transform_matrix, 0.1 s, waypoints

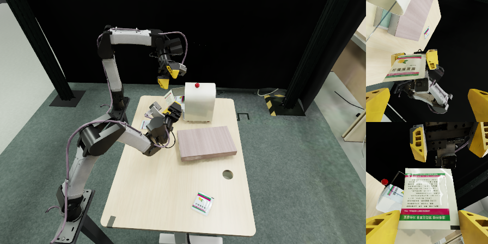R 343 146 191, 15 98 15, 56 -21 80, 68. L 330 231 274, 29 -84 -46, 48 -29 83, 94. Camera 444 -575 836, -5 69 -72, 100 6 0
right matrix: -0.811 0.564 0.153 0.343 0.041 -0.207 0.977 0.146 0.583 0.799 0.145 0.191; gripper: 0.068
left matrix: 0.831 0.478 0.285 0.330 0.456 -0.290 -0.841 0.231 -0.320 0.829 -0.459 0.274; gripper: 0.094

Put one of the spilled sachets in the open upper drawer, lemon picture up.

right matrix: -0.864 0.481 0.150 0.355 0.014 -0.275 0.961 0.145 0.503 0.833 0.231 0.227; gripper: 0.065
left matrix: 0.833 0.473 0.287 0.329 0.457 -0.297 -0.838 0.231 -0.311 0.830 -0.463 0.274
